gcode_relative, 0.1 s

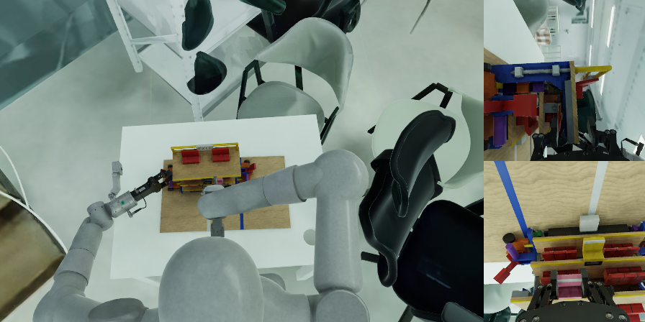R 433 20 118, 48 -1 -87, 1 100 0, 29. L 481 192 124, 49 -87 -1, 1 0 100, 38. Camera 18 -35 1278, 40 -2 -92, -7 -100 -1

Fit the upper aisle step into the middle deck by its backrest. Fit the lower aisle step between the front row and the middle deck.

T1 G91 G1 X0.0 Y0.0 Z0.0 A0.0 B0.0 C0.0 S0.0
T2 G91 G1 X1.5 Y-2.8 Z0.1 A0.0 B0.0 C0.0 S38.1
